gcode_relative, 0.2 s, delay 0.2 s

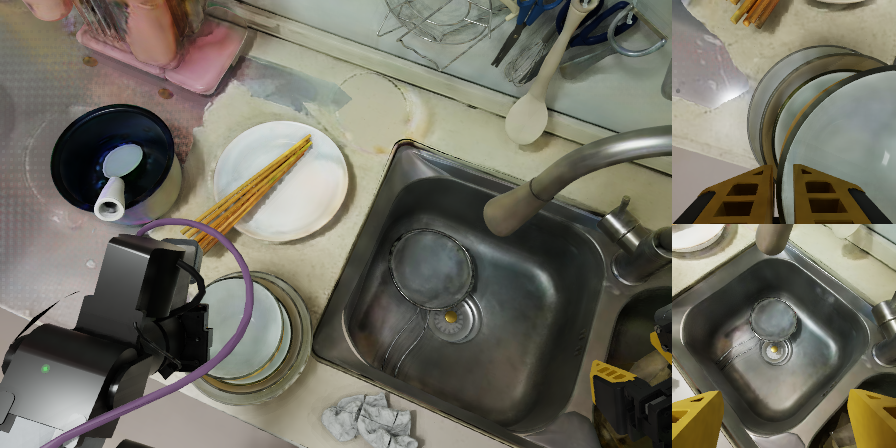R 165 -276 224, 64 32 -70, 45 -89 0, 63. L 183 195 157, 34 -5 -94, -1 -100 4, 7. Camera 69 22 809, 35 1 -94, 6 -100 1

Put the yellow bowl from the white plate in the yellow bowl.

T1 G91 G1 X0.0 Y0.0 Z0.0 A0.0 B0.0 C0.0 S63.8
T2 G91 G1 X0.0 Y-0.2 Z-0.5 A0.1 B0.1 C0.1 S0.0
